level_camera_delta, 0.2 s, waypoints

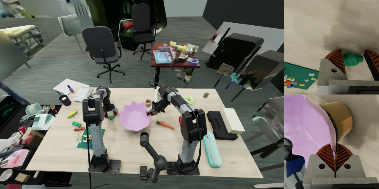R 38 731 437, -65 75 -13, 74 66 13, 5. L -276 858 503, 7 97 -22, 95 0 32, 48. Camera 877, -1 75 66, 100 1 0

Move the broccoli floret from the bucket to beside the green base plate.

R501510499499500500495 L500500500500500500495
